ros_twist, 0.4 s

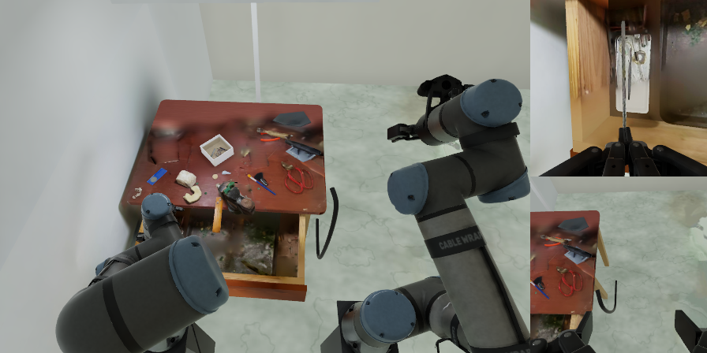R 374 -368 439, 50 0 -87, -2 -100 -2, 88. L 237 370 23, -1 27 -96, -2 -96 -27, 3. Camera -171 -31 1068, 56 3 -83, 3 -100 -2

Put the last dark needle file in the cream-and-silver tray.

right_twist: {linear: {x: 0.000, y: 0.000, z: 0.000}, angular: {x: 0.00, y: 0.00, z: 0.00}}
right_gripper: {position: 0.088}
left_twist: {linear: {x: 0.013, y: 0.003, z: -0.059}, angular: {x: 0.00, y: 0.03, z: 0.00}}
left_gripper: {position: 0.000}
